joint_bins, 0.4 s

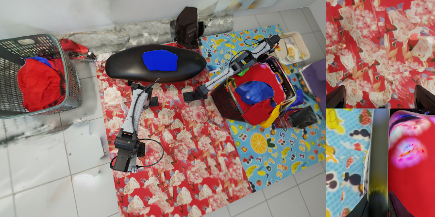R joints -64 135 129 -53 23 1, 192 -763 345, -13 -60 -79, -93 -21 31, 18. L joints 157 93 102 -82 -13 -12, -323 313 450, -34 -9 -93, 13 98 -14, 69. Camera -214 241 1160, 15 -16 -98, -17 -98 13

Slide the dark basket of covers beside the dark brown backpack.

128 119 115 147 112 125 0 128 128 128 128 128 128 179
